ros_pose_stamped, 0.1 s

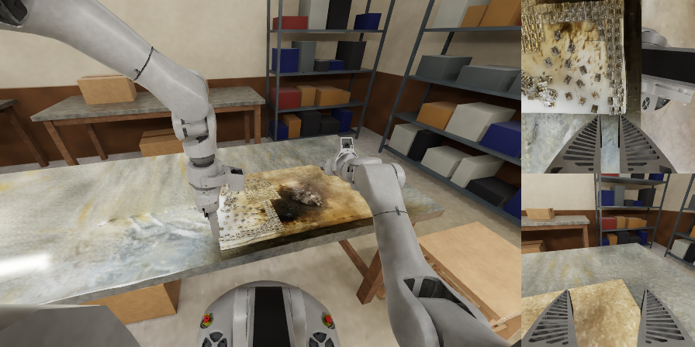R 519 -248 112, 91 -2 -42, -1 -100 2, 119. L 200 161 59, 0 0 -100, -97 -25 0, 30. Base. Camera -235 24 547, 84 0 -55, 0 -100 0
right_pose: {position: {x: 0.5191, y: -0.2483, z: 0.1116}, orientation: {x: 0.844, y: -0.001, z: 0.536, w: 0.011}}
right_gripper: {position: 0.1192}
left_pose: {position: {x: 0.2003, y: 0.1608, z: 0.0590}, orientation: {x: 0.789, y: -0.614, z: 0.003, w: 0.000}}
left_gripper: {position: 0.0299}
base: {forward: 0.0000, left: 0.0000, turn_left: 0.000}

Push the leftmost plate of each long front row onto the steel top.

right_pose: {position: {x: 0.5190, y: -0.2483, z: 0.1116}, orientation: {x: 0.844, y: -0.001, z: 0.536, w: 0.011}}
right_gripper: {position: 0.1190}
left_pose: {position: {x: 0.1965, y: 0.1586, z: 0.0551}, orientation: {x: 0.789, y: -0.614, z: 0.003, w: 0.000}}
left_gripper: {position: 0.0313}
base: {forward: -0.0002, left: -0.0001, turn_left: 0.000}
